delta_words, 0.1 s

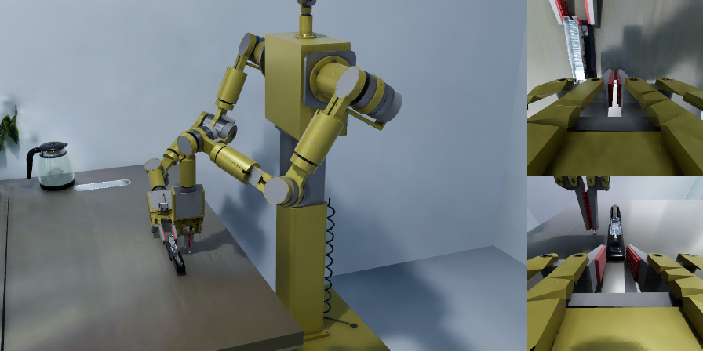R -302 855 1755, 27 40 -87, -96 0 -29, 28. L -231 841 1686, -5 98 18, 96 0 29, 4. Base. Camera 872, 0 34 94, 100 0 0

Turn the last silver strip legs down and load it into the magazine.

R right 0 tipaway 0 close 12 L down 1 tipaway 0 close 4 B500500500
